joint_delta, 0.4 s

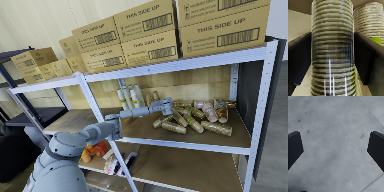R joints 114 -76 -88 -78 16 51 -6, 563 -420 -287, 57 -2 -82, 0 -100 3, 88. L joints -147 -44 144 -78 1 83 83, 720 794 71, 37 78 -51, -90 44 2, 45. Base. Head 55 32. Camera 145 33 613, 47 78 -41, 77 -59 -24

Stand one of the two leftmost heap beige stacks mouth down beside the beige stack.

R500500500500500500500499 L506495501503506498495497 B500500500 E499500
